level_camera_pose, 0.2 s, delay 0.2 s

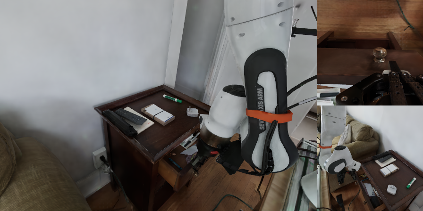R 185 486 371, -7 99 8, -72 0 -69, 0. Camera 451, 4 52 86, 100 -9 0
R546621343493599508428500431000

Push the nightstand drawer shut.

R535622354484597517428500430000
